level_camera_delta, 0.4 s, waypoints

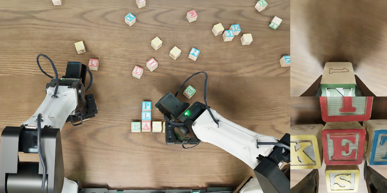R 132 873 158, -2 100 -2, 100 2 1, 49. L -178 878 230, 0 100 0, 95 0 30, 29. Camera 900, 3 95 32, 100 -3 0

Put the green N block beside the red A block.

R500450510510507509501 L510440500517502499485
